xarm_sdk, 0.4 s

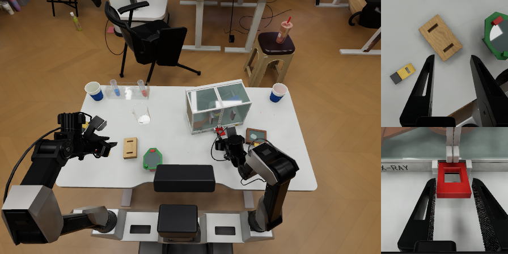R 367 -185 53, 89 21 -41, 23 -97 -1, 37. L 255 275 199, 54 -35 -77, -53 -85 1, 36. Camera -93 -26 896, 51 -1 -86, 0 -100 1
right.set_servo_cartesian([366.6, -184.9, 53.3, -179.1, -65.6, 12.4])
right.set_gripper_position(333)
left.set_servo_cartesian([255.0, 275.3, 199.0, 179.2, -39.9, -31.6])
left.set_gripper_position(328)

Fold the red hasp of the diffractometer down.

right.set_servo_cartesian([363.9, -186.2, 65.9, -180.5, -64.8, 13.5])
right.set_gripper_position(442)
left.set_gripper_position(323)
